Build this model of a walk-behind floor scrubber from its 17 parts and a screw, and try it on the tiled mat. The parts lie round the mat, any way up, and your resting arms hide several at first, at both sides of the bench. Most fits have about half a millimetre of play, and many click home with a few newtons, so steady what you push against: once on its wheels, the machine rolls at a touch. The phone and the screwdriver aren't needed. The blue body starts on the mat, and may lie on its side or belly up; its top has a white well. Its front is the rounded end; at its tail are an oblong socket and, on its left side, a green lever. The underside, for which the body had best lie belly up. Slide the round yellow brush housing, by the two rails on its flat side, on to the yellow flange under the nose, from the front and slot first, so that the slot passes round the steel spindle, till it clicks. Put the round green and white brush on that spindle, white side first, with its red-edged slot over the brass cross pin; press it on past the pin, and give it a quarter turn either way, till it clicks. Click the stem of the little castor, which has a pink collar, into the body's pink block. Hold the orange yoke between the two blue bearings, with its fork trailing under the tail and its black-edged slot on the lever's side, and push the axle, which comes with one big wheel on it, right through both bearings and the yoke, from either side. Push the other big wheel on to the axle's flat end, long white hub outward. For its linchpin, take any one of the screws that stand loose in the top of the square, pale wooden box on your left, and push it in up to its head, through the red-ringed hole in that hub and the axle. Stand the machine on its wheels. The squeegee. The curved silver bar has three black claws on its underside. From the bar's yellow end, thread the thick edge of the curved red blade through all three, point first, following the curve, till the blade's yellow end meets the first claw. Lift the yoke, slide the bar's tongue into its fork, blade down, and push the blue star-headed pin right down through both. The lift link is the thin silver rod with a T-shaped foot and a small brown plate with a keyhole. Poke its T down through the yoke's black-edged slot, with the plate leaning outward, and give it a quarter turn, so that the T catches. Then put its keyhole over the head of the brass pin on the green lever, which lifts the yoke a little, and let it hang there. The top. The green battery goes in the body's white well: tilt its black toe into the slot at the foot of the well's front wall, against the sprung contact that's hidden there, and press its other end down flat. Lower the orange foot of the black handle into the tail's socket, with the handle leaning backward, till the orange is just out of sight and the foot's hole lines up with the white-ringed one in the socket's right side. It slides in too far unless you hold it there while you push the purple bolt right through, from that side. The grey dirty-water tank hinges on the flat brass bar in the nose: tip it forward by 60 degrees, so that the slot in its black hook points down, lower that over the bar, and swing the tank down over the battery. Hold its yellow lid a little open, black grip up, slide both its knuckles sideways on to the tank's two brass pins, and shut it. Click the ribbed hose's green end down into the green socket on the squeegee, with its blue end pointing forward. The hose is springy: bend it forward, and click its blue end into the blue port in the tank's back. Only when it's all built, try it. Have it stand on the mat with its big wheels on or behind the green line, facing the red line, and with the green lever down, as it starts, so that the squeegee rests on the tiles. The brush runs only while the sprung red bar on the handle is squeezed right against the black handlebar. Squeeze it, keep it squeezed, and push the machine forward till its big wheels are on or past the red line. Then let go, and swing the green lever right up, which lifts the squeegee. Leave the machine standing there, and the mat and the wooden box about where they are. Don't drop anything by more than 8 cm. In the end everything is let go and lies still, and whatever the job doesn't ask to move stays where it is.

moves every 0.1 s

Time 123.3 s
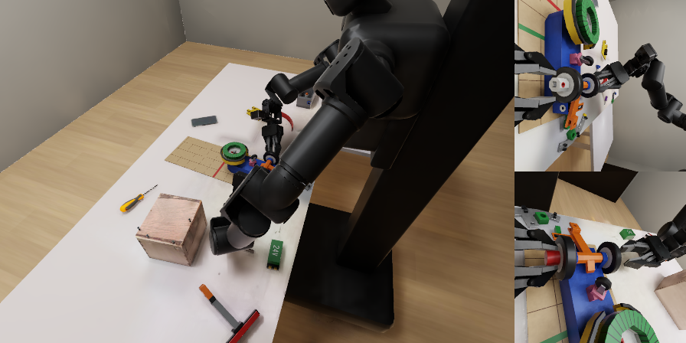C547 R514697453503561421421550536023e583624520 L496695414541526587590501457033e504620336

L495497493
L495498494
L496499496
L498499497
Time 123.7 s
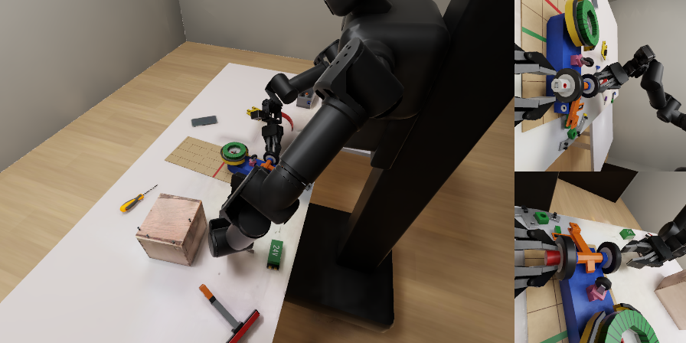C547 R514697453503561421421550536023e583624520 L495694413541526587590501457033e504619336

L499499498
L499499498
hold
L499500499
L499500499
L499499499
hold
L499500498
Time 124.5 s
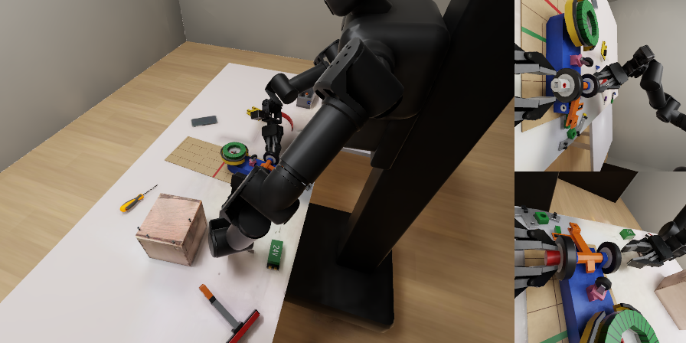C547 R514697453503561421421550536023e583624520 L495694412541526588591501458033e504619335

L498500498
L499500499
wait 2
L494485494499503504500
L490470489497506507500
